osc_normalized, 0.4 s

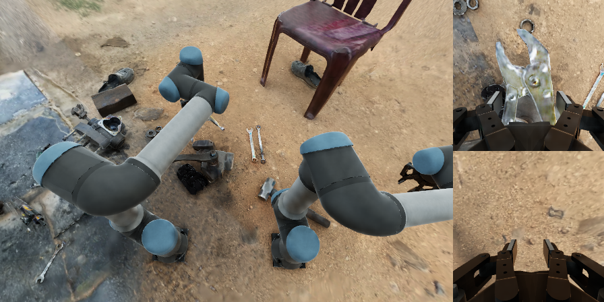R 231 -691 262, -1 0 -100, -82 -57 0, 36. L 516 168 306, 0 0 -100, 47 -88 0, 69. Camera -122 32 1072, 50 0 -87, 4 -100 2

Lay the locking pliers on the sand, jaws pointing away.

[0.000, 0.000, 0.000, 0.000, 0.000, 0.000, 0.15, 0.215, -0.705, -0.052, -0.004, 0.007, -0.182, 0.31]
